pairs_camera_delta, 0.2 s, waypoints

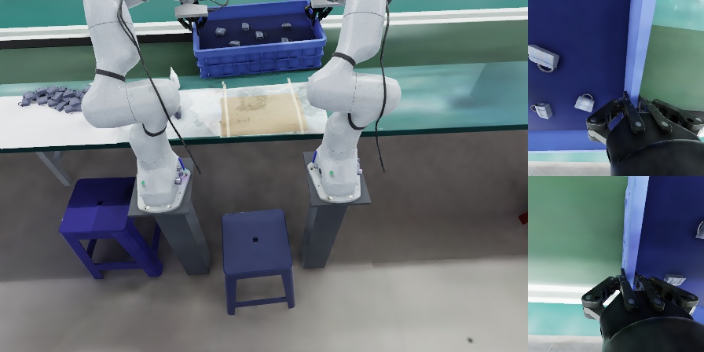R 247 -730 1546, 0 47 88, -99 11 -6, 18. L -318 -667 1507, -1 48 88, -99 11 -7, 18. Camera 934, -1 -59 -80

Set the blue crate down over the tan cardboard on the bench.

R: position x=-1 y=-35 z=-63 rotation rx=+0.9 ry=-0.5 rz=+0.1 grip=-18 | L: position x=-2 y=-33 z=-62 rotation rx=+0.2 ry=+0.0 rz=-0.1 grip=-18
